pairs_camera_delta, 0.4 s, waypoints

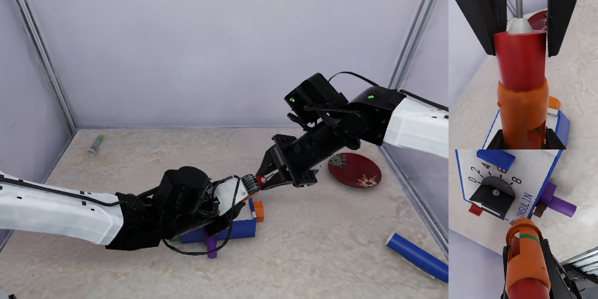R 80 62 592, -61 52 60, 31 85 -42, 25. L 26 104 637, 66 -11 74, 44 86 -27, 32. Camera 665, 0 -77 -64

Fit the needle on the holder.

R: position x=+0 y=-2 z=-1 rotation rx=+0.1 ry=-0.2 rz=+0.9 grip=-6 | L: position x=-3 y=+2 z=+1 rotation rx=+12.6 ry=-11.2 rz=-15.4 grip=-32
